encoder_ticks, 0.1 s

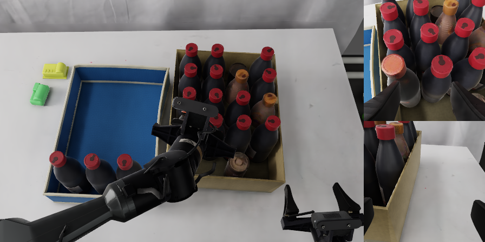R joints 4 2 1 -5 19 4, 180 -294 166, 97 2 -26, 2 -100 2, 100. L joints -61 97 -81 39 47 -62, 301 -51 241, 69 -25 -68, -33 -94 1, 53. Camera -3 0 865, 46 -2 -89, -2 -100 1
2092,2067,2055,1988,2268,2098,100,1359,3154,1123,2493,2587,1339,53

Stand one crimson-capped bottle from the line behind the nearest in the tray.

2092,2067,2055,1988,2268,2098,100,1353,3214,1054,2502,2622,1324,54
